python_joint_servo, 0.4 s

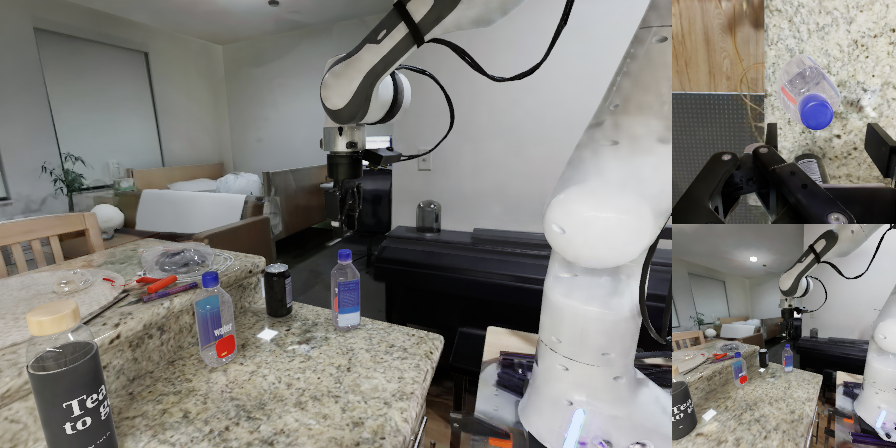R joints -15 -17 -2 -143 1 126 -16, 419 -130 226, 0 0 -100, 0 100 0, 66. Camera 117 538 420, 42 -87 -24, -90 -43 -2
arm.servo_j([-0.263, -0.300, -0.043, -2.488, 0.010, 2.207, -0.283])
arm.gripper.move(0.066)

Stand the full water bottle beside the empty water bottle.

arm.servo_j([-0.259, -0.266, -0.039, -2.518, 0.012, 2.268, -0.278])
